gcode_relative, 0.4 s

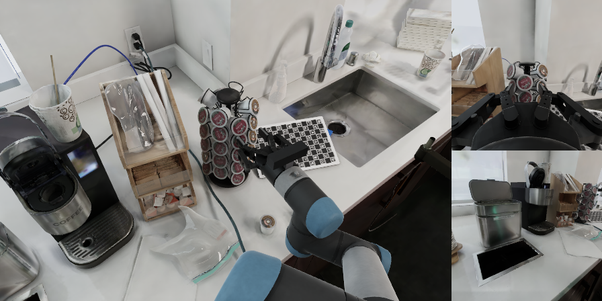R 565 -400 294, 99 -16 -5, -16 -99 0, 58. Camera 152 2 886, 53 -41 -75, -61 -79 0

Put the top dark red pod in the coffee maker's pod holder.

G91 G1 X10.8 Y-1.6 Z-0.7
